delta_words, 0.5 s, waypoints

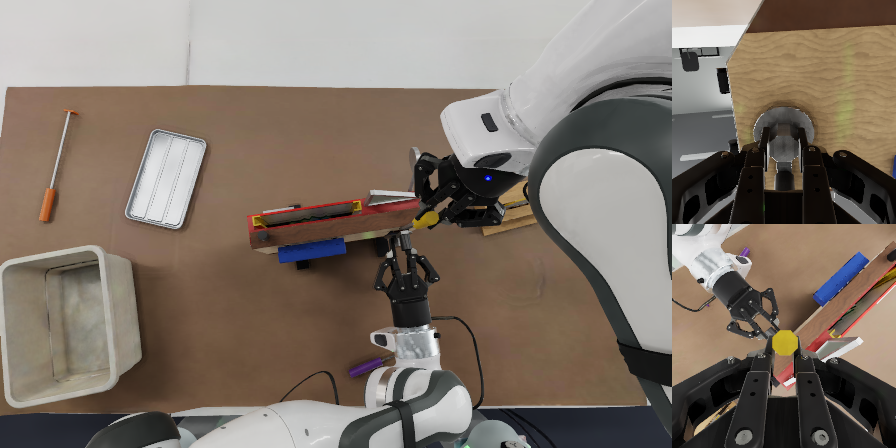R 149 509 80, -27 91 -32, -82 -4 57, 18. L 147 716 57, -13 1 99, -99 -5 -13, 27. Camera 885, 2 99 13, 100 -3 0

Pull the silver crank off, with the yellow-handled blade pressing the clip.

R left 1 down 22 near 4 tipaway 3 cw 1 tipright 2 close 18 L right 0 tipaway 0 close 27
